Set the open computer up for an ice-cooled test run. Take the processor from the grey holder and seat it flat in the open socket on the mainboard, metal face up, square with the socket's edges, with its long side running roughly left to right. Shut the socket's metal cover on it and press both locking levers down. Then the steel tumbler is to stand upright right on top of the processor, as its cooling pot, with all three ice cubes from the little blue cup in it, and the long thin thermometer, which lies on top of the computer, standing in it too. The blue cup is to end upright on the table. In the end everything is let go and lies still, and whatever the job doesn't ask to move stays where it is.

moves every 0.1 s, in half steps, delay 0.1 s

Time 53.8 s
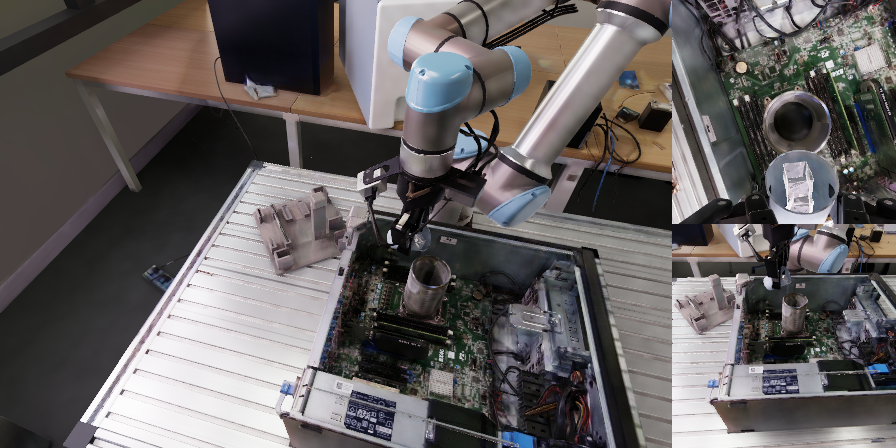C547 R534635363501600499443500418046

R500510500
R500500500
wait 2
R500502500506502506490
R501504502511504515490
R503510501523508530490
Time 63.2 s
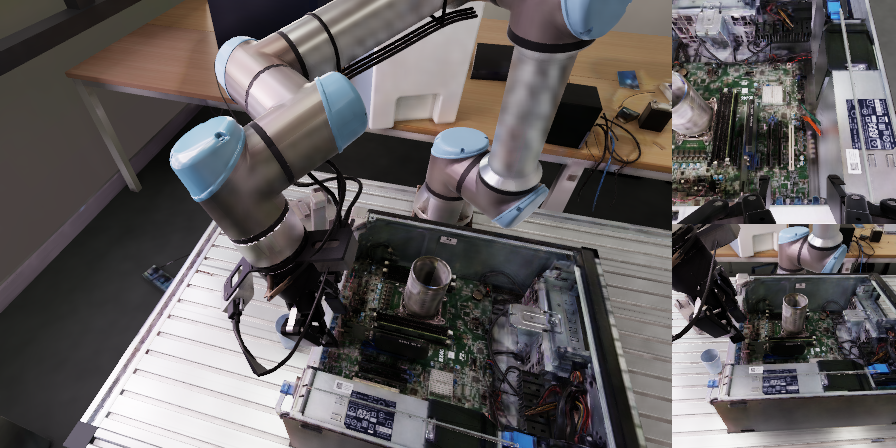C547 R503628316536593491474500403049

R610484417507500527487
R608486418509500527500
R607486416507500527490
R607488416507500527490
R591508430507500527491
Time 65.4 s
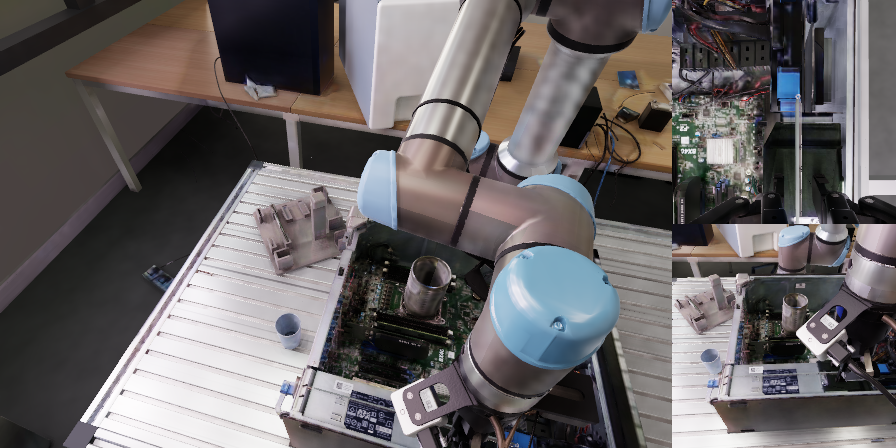C547 R540638287500600500474500403027

R501504502
R501502502500500500474
R501500502500500500474
R500500500500500500474
R500500500500500500489
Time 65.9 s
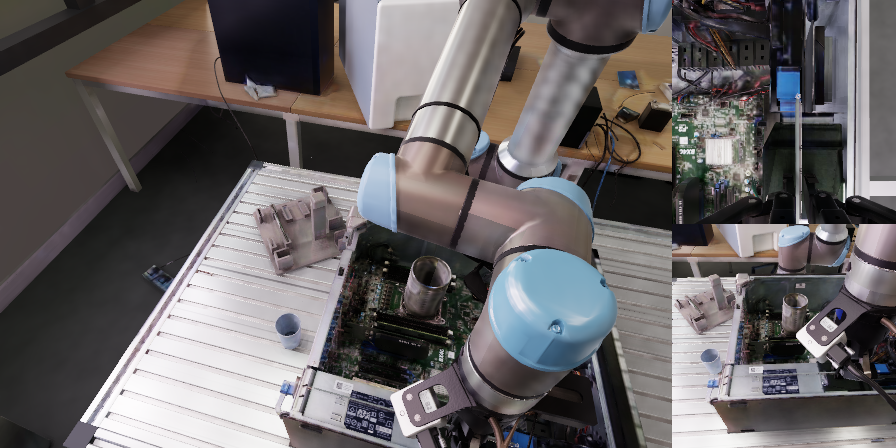C547 R540639287500600500474500403008

hold
hold
R500488500501498496500
R500474500501496491497
R509450522502490480496
R517436545501484470496
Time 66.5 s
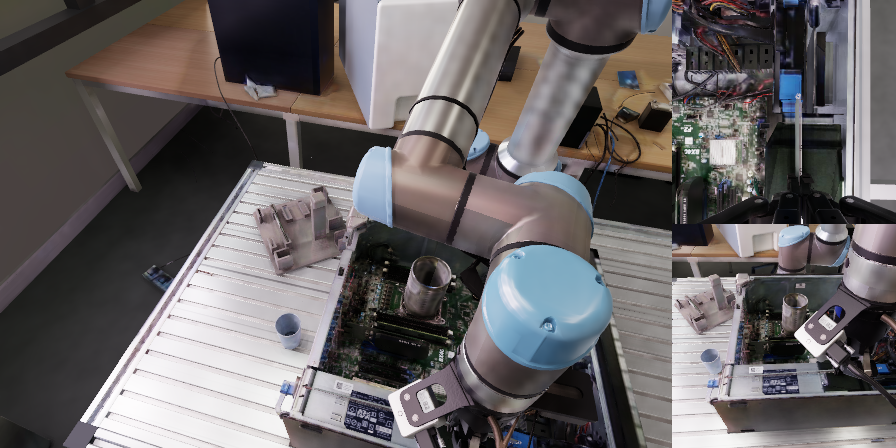C547 R540636288504600501476502403004

R530430577500480462496
R533434592501480460496
R539438605501480460496
R540442607501480460497
R540444609501480458497
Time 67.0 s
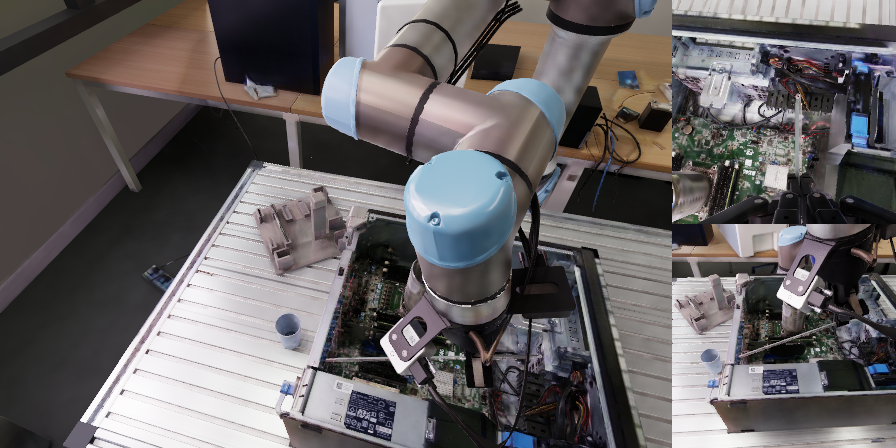C547 R548620309536593506495508400004

R540444609501480458496
R538444609501480458497
R540442609501480460496
R538442608501480460497
R540442607501480460496
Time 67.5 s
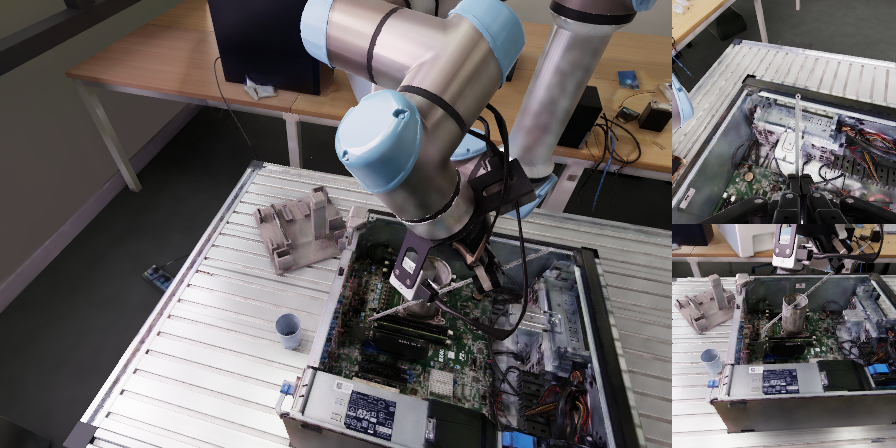C547 R558607335563576515514508401004

R538442608501480460496
R538444609503480459497
R537446606501480460497
R536448604502482461497
R519488570499488473497
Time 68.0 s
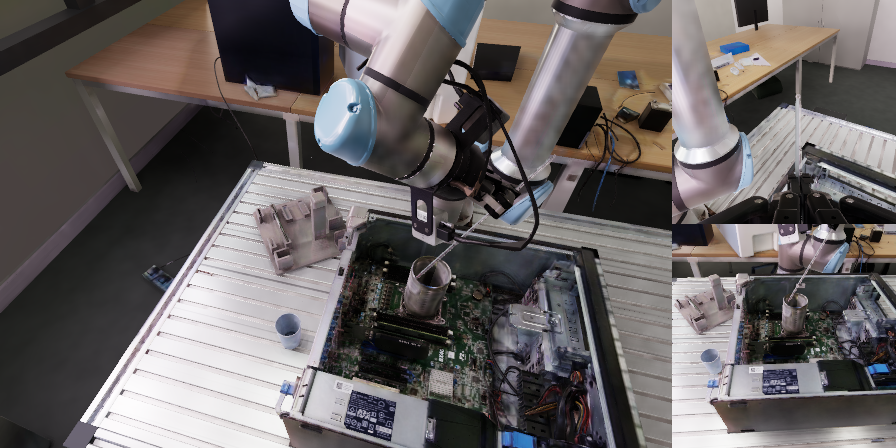C547 R566595357580554527530503405004

R502528537501492485497
R490560508501496496497
R487564500
R485566494
R484566495
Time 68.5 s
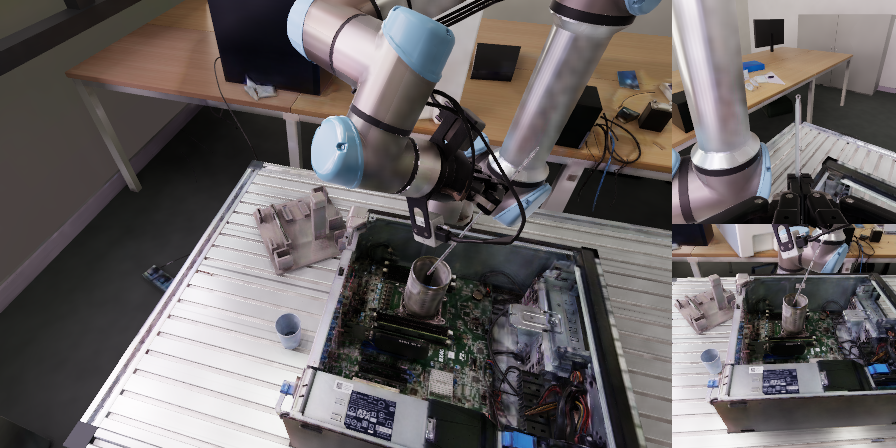C547 R566605364583546531535500406004

R485564494
R485564494
R488552496
R491540497
R496520499
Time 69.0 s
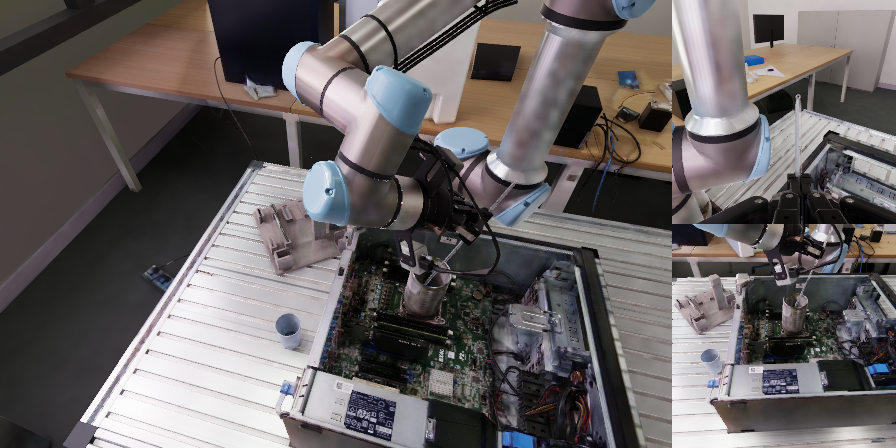C547 R563617363583546531535500406004

R497510499
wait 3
R498504501
R497506499
R498506501
R500504500
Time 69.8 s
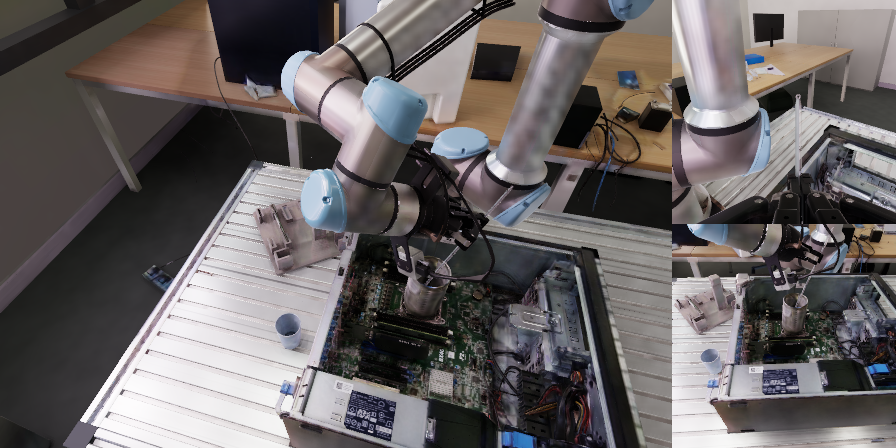C547 R562619362583546531535500406004

R500506500
R497506499
R497506499
R498504501
R500506500
